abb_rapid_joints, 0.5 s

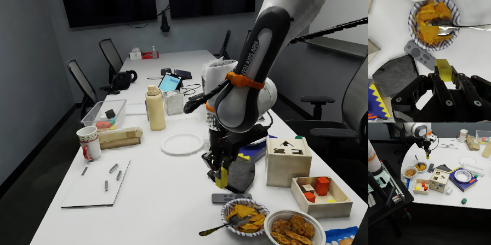R joints 0 20 4 -140 -5 161 18, 488 40 150, 2 1 -100, 21 98 1, 29. Camera 86 540 625, 68 -61 -42, -70 -71 -8
MoveAbsJ [0.3,19.6,3.6,-139.9,-4.7,161.4,17.8], vmax, fine, tool0;
g_MoveTo 28.7;

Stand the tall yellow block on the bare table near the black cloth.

MoveAbsJ [3.0,30.5,6.0,-125.0,-8.8,156.0,10.5], vmax, fine, tool0;
g_MoveTo 0.3;
